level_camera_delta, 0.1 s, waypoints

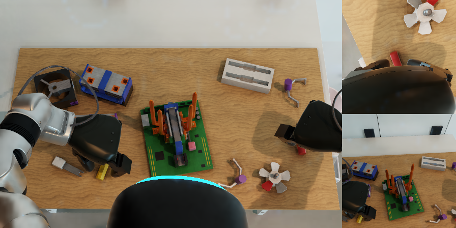R 250 810 275, -1 100 1, -96 -1 27, 26, tips -30 67 135, -29 100 127, -56 40 57. L -138 818 225, -5 97 -24, 97 -1 -25, 33, tips 3 62 132, 5 103 135, 43 42 57. Camera 859, -1 92 38, 100 1 0

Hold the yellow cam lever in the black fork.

R500500499501501501506t500501500i500499500 L498510498499499501506t499502500i500498500
